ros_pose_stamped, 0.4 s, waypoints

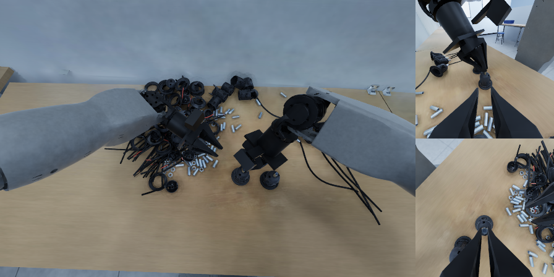R 395 35 82, -34 40 -85, 76 65 0, 11. L 434 117 96, -44 -86 -27, -89 46 -1, 24. Base. Head 0 62. Camera 247 122 573, 42 4 -91, 8 -100 -1
right_pose: {position: {x: 0.3947, y: 0.0350, z: 0.0824}, orientation: {x: -0.405, y: -0.872, z: -0.115, w: 0.249}}
right_gripper: {position: 0.0114}
left_pose: {position: {x: 0.4339, y: 0.1168, z: 0.0961}, orientation: {x: 0.413, y: -0.681, z: 0.316, w: 0.516}}
left_gripper: {position: 0.0241}
base: {forward: 0.0000, left: 0.0000, turn_left: 0.000}
head: {pan: 0.000, tilt: 1.089}

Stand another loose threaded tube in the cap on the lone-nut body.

right_pose: {position: {x: 0.3943, y: 0.0368, z: 0.0829}, orientation: {x: -0.404, y: -0.888, z: -0.091, w: 0.200}}
right_gripper: {position: 0.0000}
left_gripper: {position: 0.0244}
head: {pan: 0.000, tilt: 1.090}
